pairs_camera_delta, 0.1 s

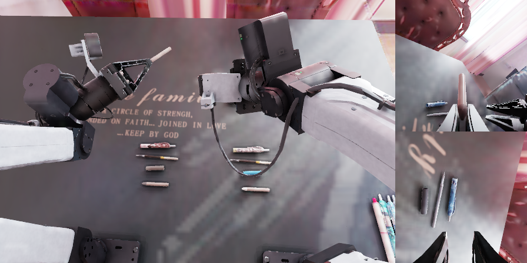R 92 -108 505, -13 -26 96, -11 -95 -27, 22. L -114 -145 483, 75 -61 26, 41 13 -90, 9. Camera 557, -3 -42 -91

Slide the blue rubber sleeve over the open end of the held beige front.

R: position x=+10 y=+15 z=+29 rotation rx=-16.8 ry=+3.4 rz=+2.8 grip=+1 | L: position x=-1 y=+2 z=+5 rotation rx=-0.5 ry=-0.3 rz=+0.0 grip=-9
